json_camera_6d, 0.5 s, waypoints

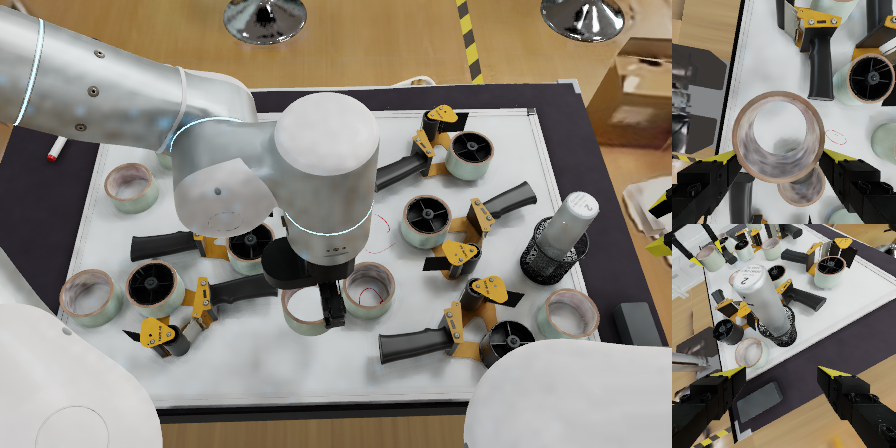R 481 8 834, -48 46 75, 42 -63 66, 86. L -17 108 822, -1 52 85, -20 -84 51, 84. Camera 894, 0 -51 -86
{"right": {"position": [0.481, 0.008, 0.834], "rotation": [-0.773, -0.627, -0.103, 0.421, -0.627, 0.656], "gripper": 0.086}, "left": {"position": [-0.017, 0.108, 0.822], "rotation": [-0.980, 0.165, -0.114, -0.201, -0.837, 0.510], "gripper": 0.084}}

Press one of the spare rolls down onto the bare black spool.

{"right": {"position": [0.481, 0.009, 0.834], "rotation": [-0.774, -0.625, -0.103, 0.419, -0.627, 0.657], "gripper": 0.087}, "left": {"position": [-0.005, 0.102, 0.812], "rotation": [-0.982, 0.161, -0.102, -0.191, -0.841, 0.506], "gripper": 0.047}}
